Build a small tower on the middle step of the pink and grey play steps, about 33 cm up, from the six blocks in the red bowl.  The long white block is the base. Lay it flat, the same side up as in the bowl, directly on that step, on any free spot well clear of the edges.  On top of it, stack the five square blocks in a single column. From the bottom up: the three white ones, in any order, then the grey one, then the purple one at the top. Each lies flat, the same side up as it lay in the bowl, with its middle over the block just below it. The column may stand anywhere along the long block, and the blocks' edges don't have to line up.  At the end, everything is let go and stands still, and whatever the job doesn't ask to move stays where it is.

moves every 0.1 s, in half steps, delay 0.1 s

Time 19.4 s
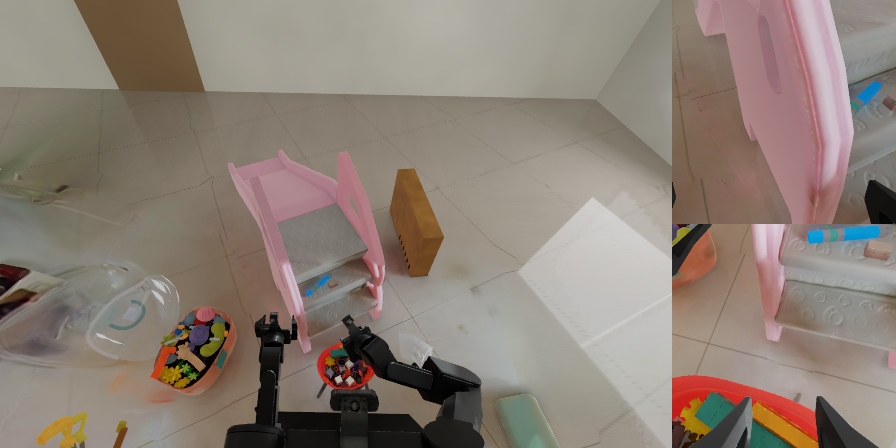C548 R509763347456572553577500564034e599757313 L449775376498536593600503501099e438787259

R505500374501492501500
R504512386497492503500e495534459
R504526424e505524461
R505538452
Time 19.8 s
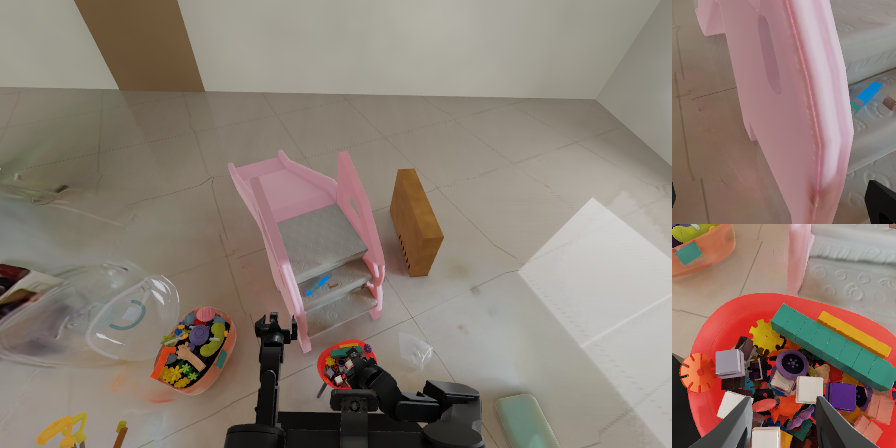C548 R510764325453571552575501566034e599764305 L449775376498536593600503501099e438787259

R509536481
R509530495
R506516503
R508516500499502493500
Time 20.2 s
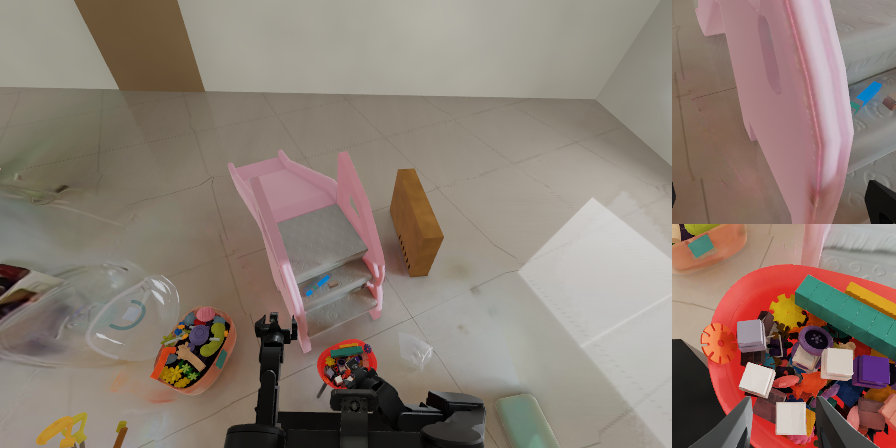C548 R510768320451570552574502567034e601766300 L449775376498536593600503501099e438787259

R506512500
R504508502
R503508503
R503508503
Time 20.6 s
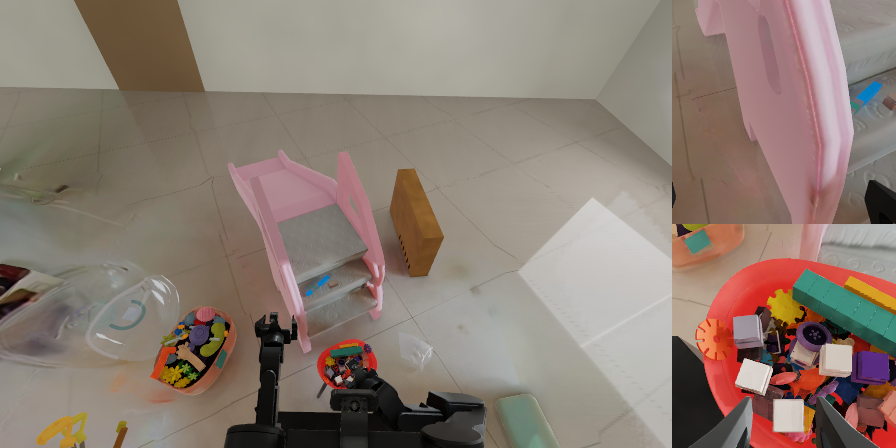C548 R511769320452571552574501567034e601766300 L449775376498536593600503501099e438787259

R503508503
R504506502
R504506502
R503504503
R503504503
R503504503
R501504501
R503504500
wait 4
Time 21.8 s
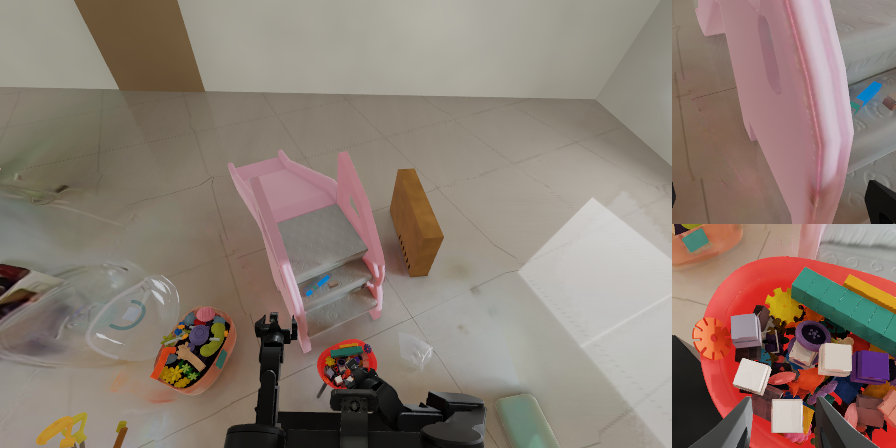C548 R511770320453571552574500567034e601766300 L449775376498536593600503501099e438787259

hold
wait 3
R503508503
R506512503
R506514500
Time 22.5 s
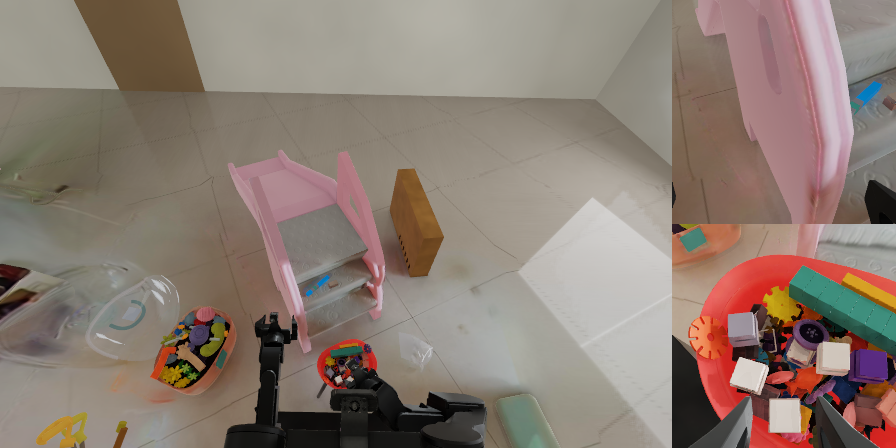C548 R511770321454571553575500566034e602766299 L449775376498536593600503501099e438787259

R503514497
R499514499
R500516497
R500516497
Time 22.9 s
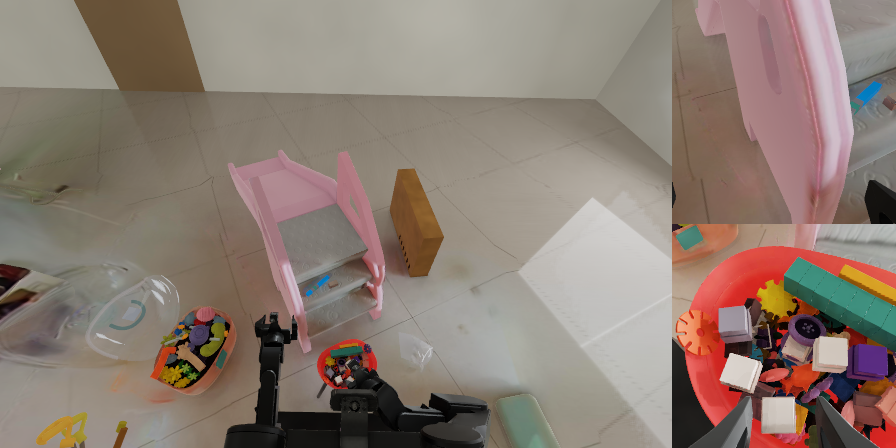C548 R512773321454571553575500566034e603766298 L449775376498536593600503501099e438787259

R500518497
R500516497
R500514497
R499512499
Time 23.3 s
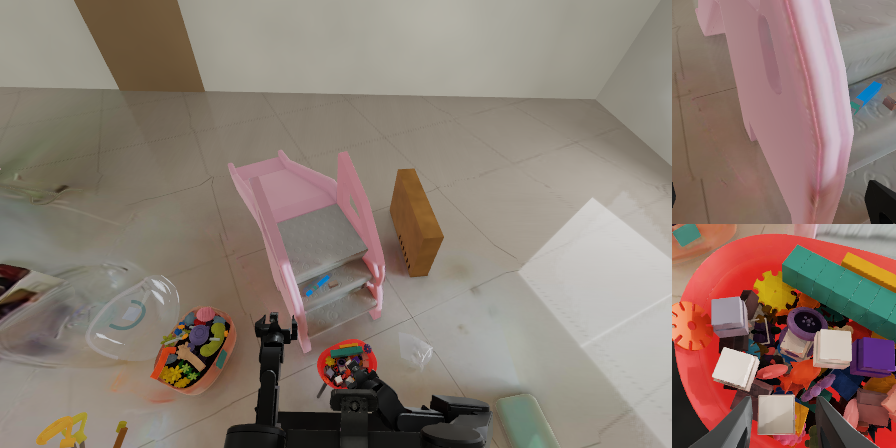C548 R512775321454571553575500566034e604766297 L449775376498536593600503501099e438787259

R500508497
R500506497
R497502497
R497502497
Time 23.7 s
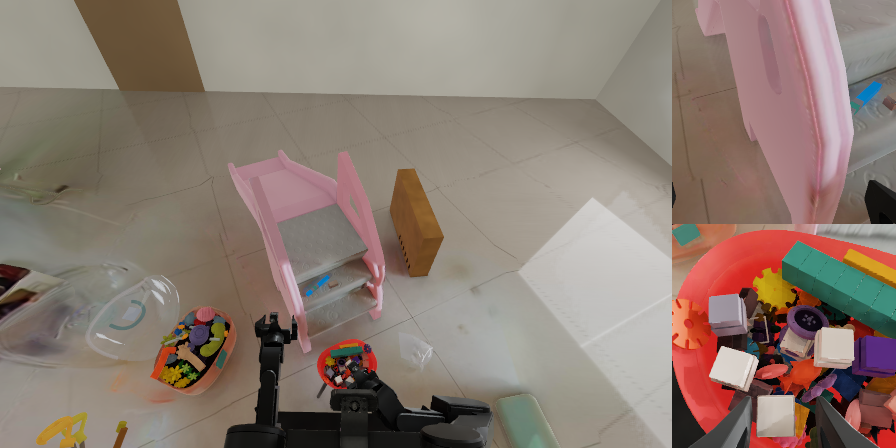C548 R512776321454571553575500566034e605766297 L449775376498536593600503501099e438787259

R497502497
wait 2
R497502497
hold
R499502499499500501476
R499502499499500501476
R500500500500500500488
R500500500500500500492
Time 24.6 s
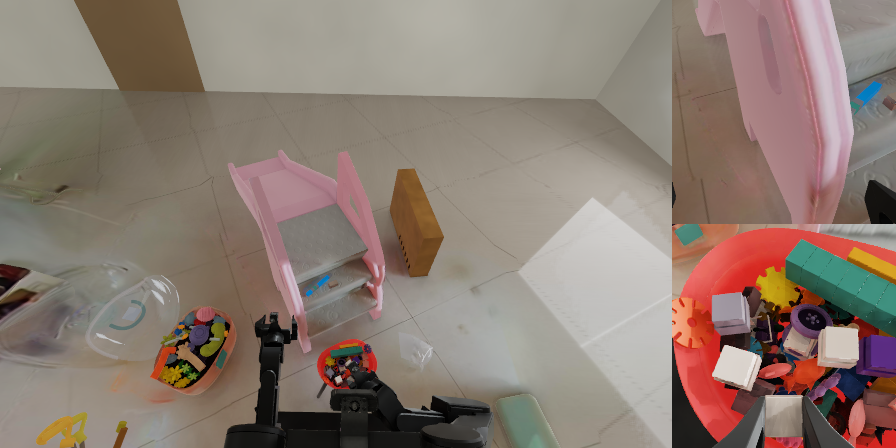C548 R512776321453572552575501566019e605766296 L449775376498536593600503501099e438787259

R501498501500500500492
R500498500500500500492
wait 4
R501488501
R501478501
R498448507
R495424512
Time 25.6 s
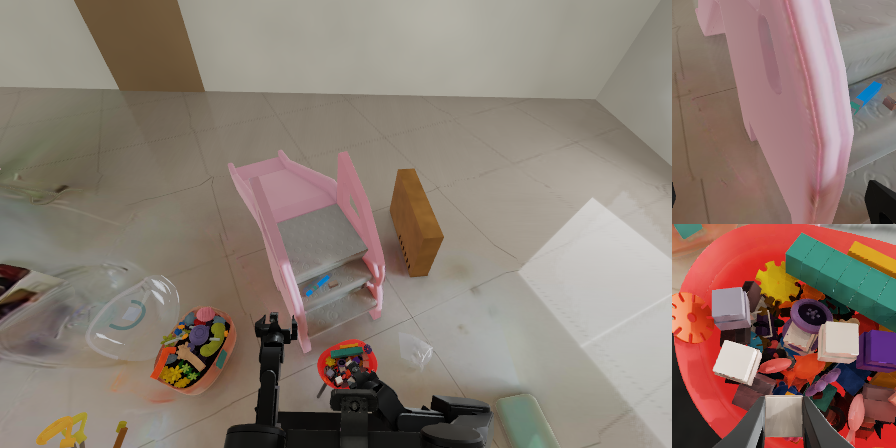C548 R513776320456575550575500567019e604765298 L449775376498536593600503501099e438787259

R483416547508502509490
R480422580511504512490
R484452617510508508490
R486478639508514503490
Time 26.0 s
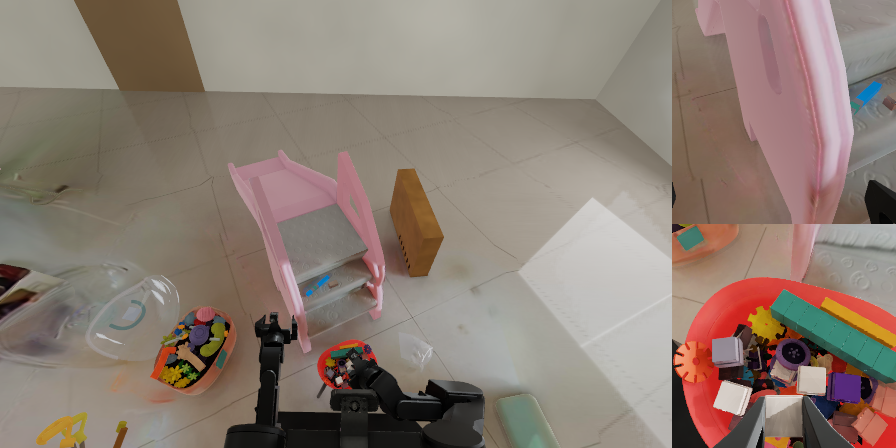C548 R511766328454574549574502567019e601761308 L449775376498536593600503501099e438787259

R491494657507522499490
R486496658504520502490
R486500658504522502490
R492504658503524500490
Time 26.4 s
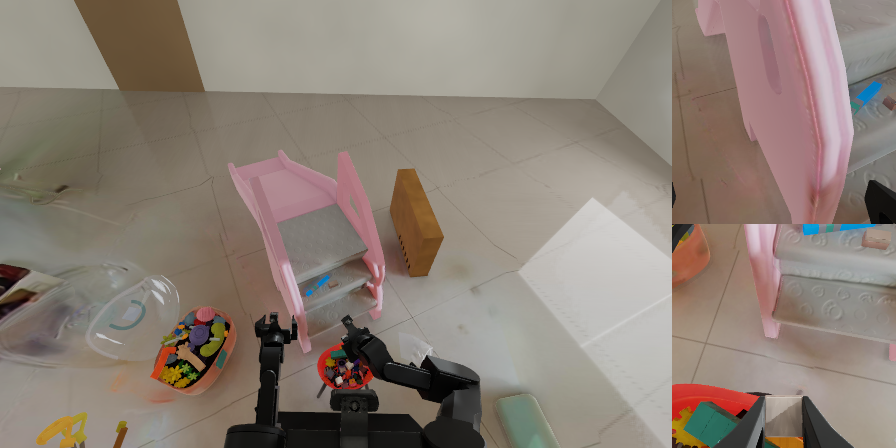C548 R508766355459573555581500559019e598755317 L449775376498536593600503501099e438787259

R487518649501522501490e454482544
R491526651503522500490
R491538645501520499490
R493540647501520501490
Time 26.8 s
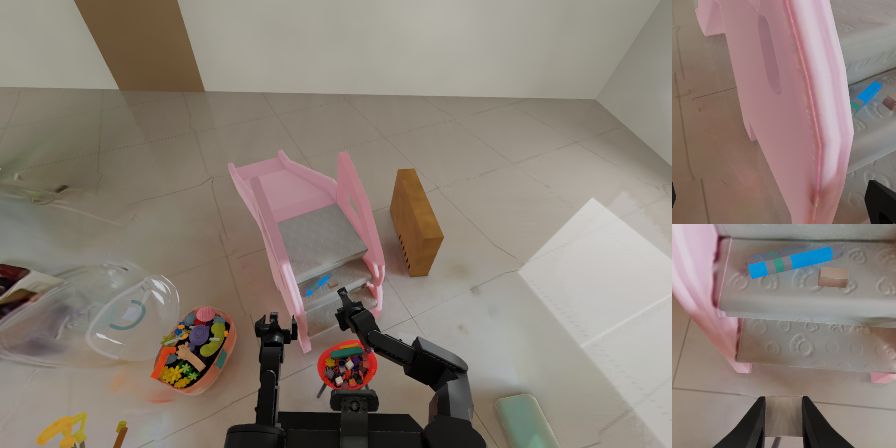C548 R505772383466572560587499549019e590752325 L449775376498536593600503501099e438787259

R493542638499514501490
R497540634499512499490
R500536619500510500490e435482532
R496534600499508501490e436484528
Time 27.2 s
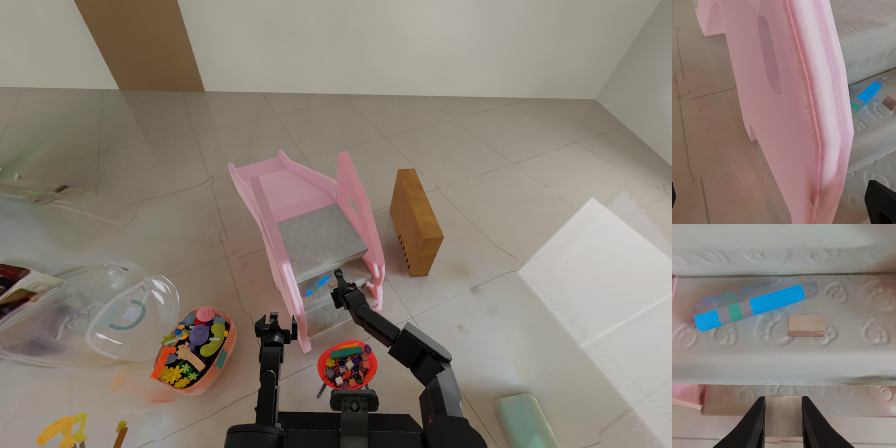C548 R503782408470572563590499544019e578749331 L449775376498536593600503501099e438787259

R495536572499508501490
R496532555
R494518535
R493508522
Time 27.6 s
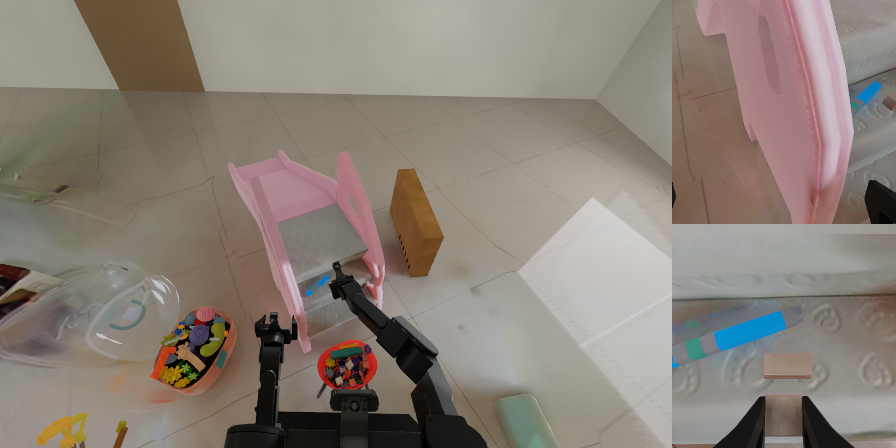C548 R502791420472573563591498542019e569747335 L449775376498536593600503501099e438787259

R491492514
R488482511
R485476511
R487476509
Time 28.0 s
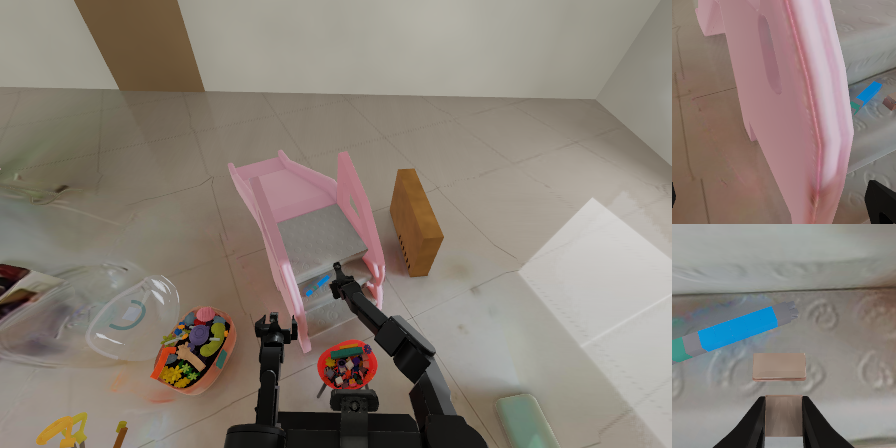C548 R503794421473573563591498541019e567747335 L449775376498536593600503501099e438787259

R487478509
R487480509
R487480509
R485478508
R485478508
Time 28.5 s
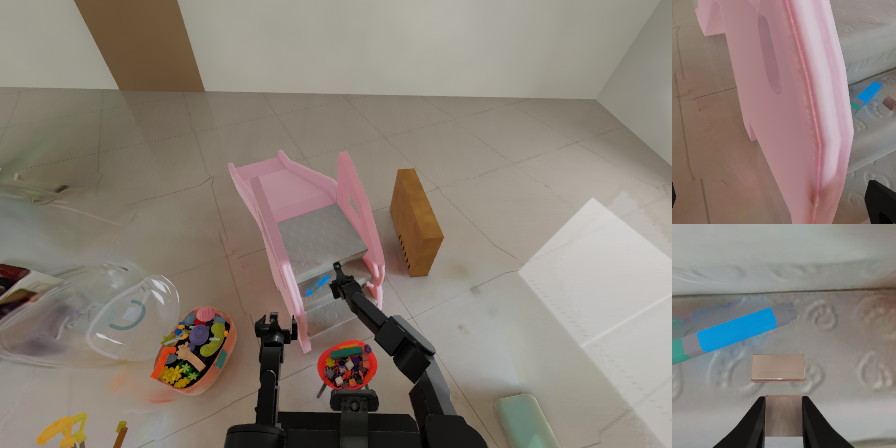C548 R503794421473573563591498541019e567747335 L449775376498536593600503501099e438787259

R485478508
R485478508
R485478508
R485478508
R490482507
R494490503
R497496500
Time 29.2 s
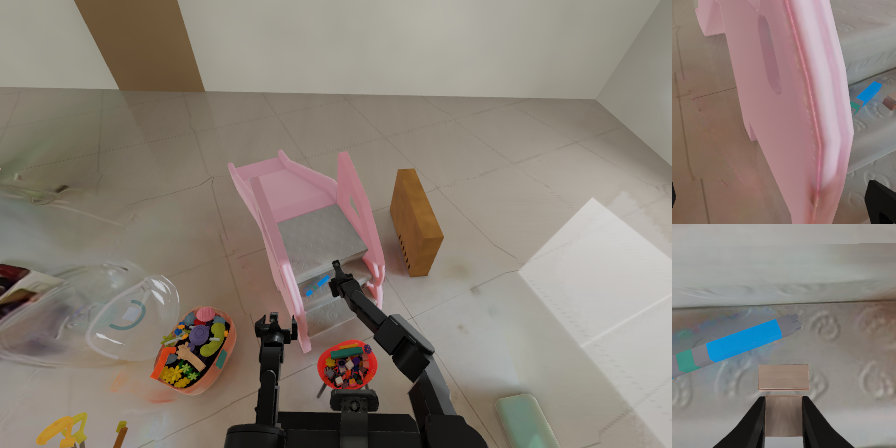C548 R501791422472572563591499541019e566746336 L449775376498536593600503501099e438787259

R497498500
R497498500
R497498500
R497496500
hold
R497498500
R497498500
R497498500
R497498500
R493504507
R492510515
R493524522
R499534528
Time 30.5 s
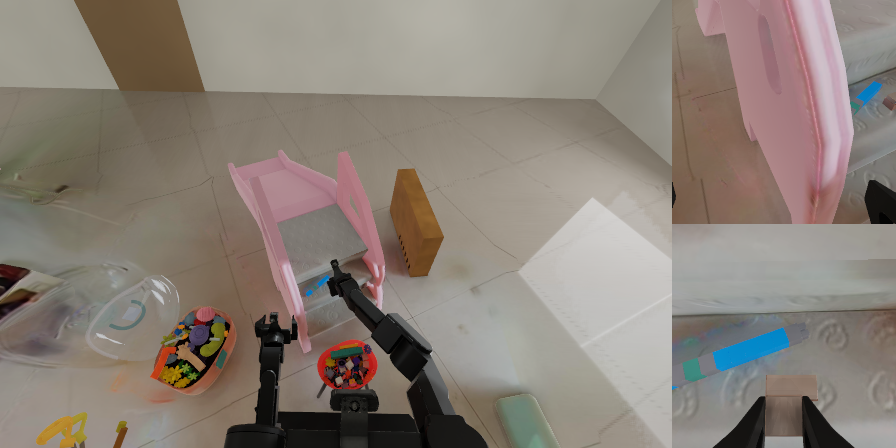C548 R499792424470571564591500542019e564745336 L449775376498536593600503501099e438787259

R506540522
R512538513494504497490
R514528506
R514516504
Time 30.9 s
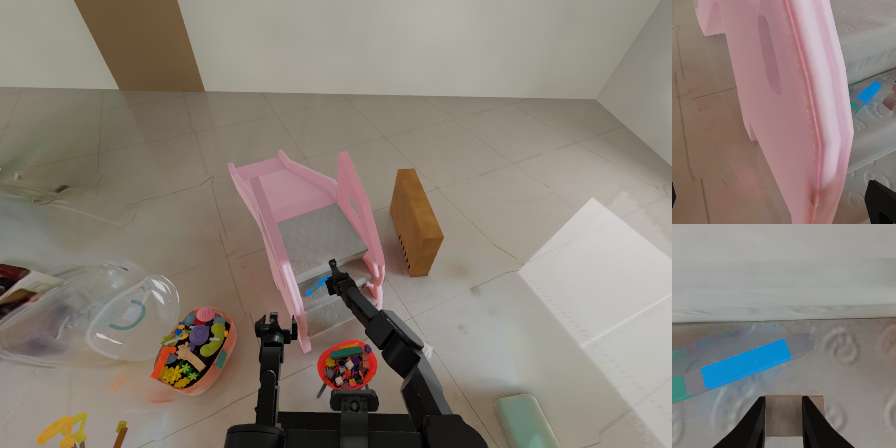C548 R498797427471572563591500542019e558743338 L449775376498536593600503501099e438787259

R507506502
R504502502
R503502500
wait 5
R503502500501500499532
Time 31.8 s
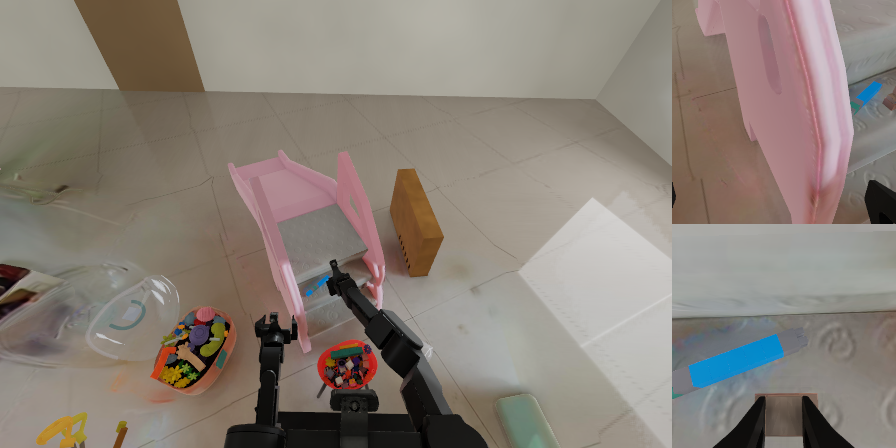C548 R498799428471572563591500541019e558743338 L449775376498536593600503501099e438787259

R501502501501500499532
R501502499500500500523
R503502500500500500505
hold
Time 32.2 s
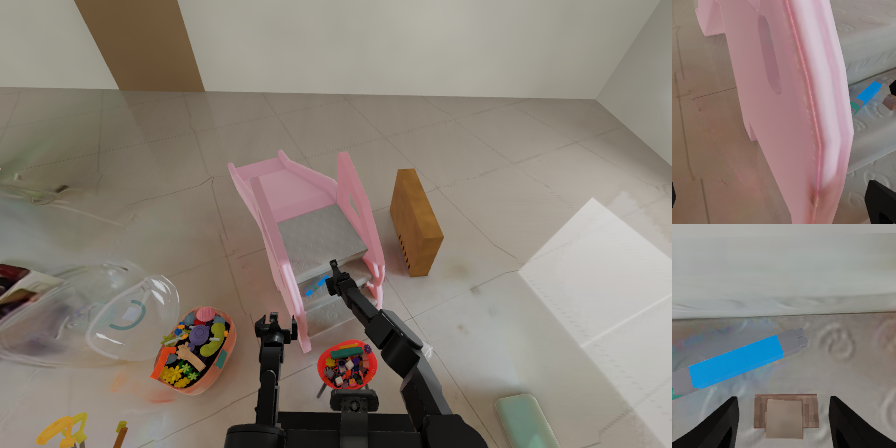C548 R498798428471572563591500541049e558743338 L449775376498536593600503501099e438787259

hold
R503504500
R503502500
R504504499
R501502499
